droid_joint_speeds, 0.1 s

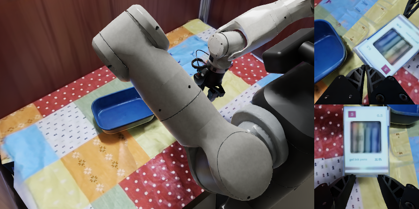R joints 17 -43 -40 -115 65 44 20, 338 -114 91, 3 22 -97, 99 -15 0, 44. L joints 143 79 -116 -120 -135 3 15, 357 35 95, 27 -29 -92, -74 -67 -1, 0. Camera -119 460 933, 50 -38 -78, -60 -80 0

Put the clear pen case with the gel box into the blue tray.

[-0.02, -0.04, 0.02, 0.05, 0.01, -0.01, 0.00, 0.47, 0.00, -0.01, 0.02, 0.03, 0.02, 0.01, -0.02, 1.00]
